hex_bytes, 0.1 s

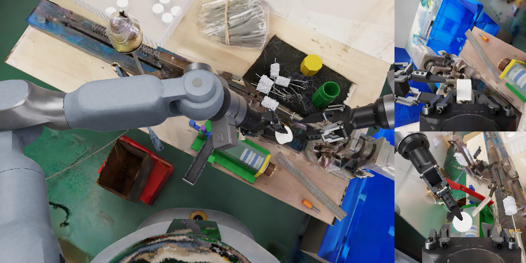R 256 790 224, -79 61 -2, 36 49 80, 55. L 210 806 218, 70 71 -6, -71 69 -11, 27. Camera 1044, 0 96 27, 100 0 0

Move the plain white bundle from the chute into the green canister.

8008008008008008007477E77F4811800800800DA6
